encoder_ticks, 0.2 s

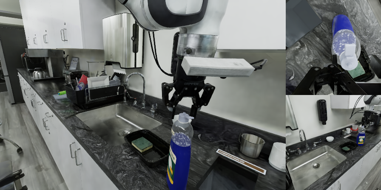R joints -34 19 7 -99 5 118 -85, 584 -283 267, 7 11 -99, -81 59 1, 60. Camera 231 -472 437, 68 68 -28, 72 -70 3
1658,2264,2125,925,2104,3386,1086,60

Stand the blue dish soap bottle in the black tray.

1663,2281,2125,939,2096,3395,1086,61
